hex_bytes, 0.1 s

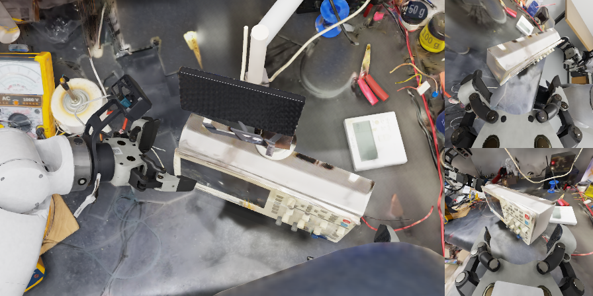R 185 884 109, -42 15 89, 90 15 40, 121. L -68 856 230, 84 50 20, 47 -50 -73, 121. Camera 1013, 0 96 28, 100 0 0

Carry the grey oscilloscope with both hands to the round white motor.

7F27D985E800800800000808830861800800800000
